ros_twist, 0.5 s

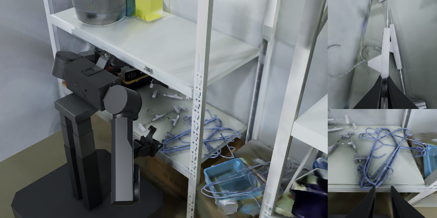R 194 -213 112, 91 2 -41, 2 -100 0, 23. L 632 172 68, 44 -31 -84, -89 -25 -37, 7. Camera -833 -1286 1410, 57 57 -59, 71 -70 0

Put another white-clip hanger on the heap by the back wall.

right_twist: {linear: {x: 0.000, y: 0.000, z: 0.000}, angular: {x: 0.00, y: 0.00, z: 0.00}}
right_gripper: {position: 0.024}
left_twist: {linear: {x: 0.005, y: 0.002, z: -0.032}, angular: {x: 0.02, y: 0.00, z: -0.03}}
left_gripper: {position: 0.000}
